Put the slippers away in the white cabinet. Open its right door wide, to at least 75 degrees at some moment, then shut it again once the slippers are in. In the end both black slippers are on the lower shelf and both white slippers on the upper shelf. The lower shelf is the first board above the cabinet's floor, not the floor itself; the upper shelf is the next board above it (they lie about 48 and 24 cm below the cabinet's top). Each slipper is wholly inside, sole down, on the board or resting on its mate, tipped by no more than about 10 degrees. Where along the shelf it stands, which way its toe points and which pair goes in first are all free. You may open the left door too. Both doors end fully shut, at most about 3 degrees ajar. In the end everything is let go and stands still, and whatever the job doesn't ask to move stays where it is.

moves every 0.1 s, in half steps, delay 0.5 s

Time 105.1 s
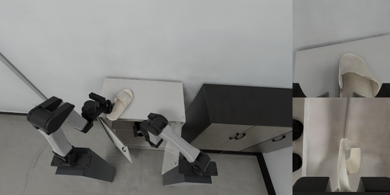C558 R514762373484536592492407535010 L448710374544531585589494456047

L496502494
hold
hold
L500496500
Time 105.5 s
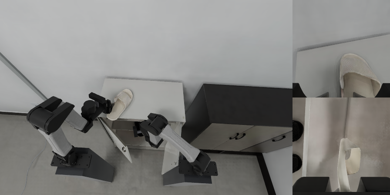C558 R513762373483535592492406534010 L447711374543531585590496456047

L500494502
L500494502
L500494502
L500496502
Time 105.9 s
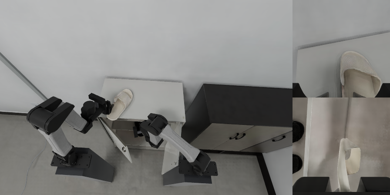C558 R513763373482535592492407535010 L447712373543532584590496456047

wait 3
R502508494498500500514 L506498508
R504516492496500500508 L511500517
R505526484494500498522 L520504537
R507534478492500498510 L531508559
R507534472490500498523 L533522562500502500500
R504532466488500501512 L531534553
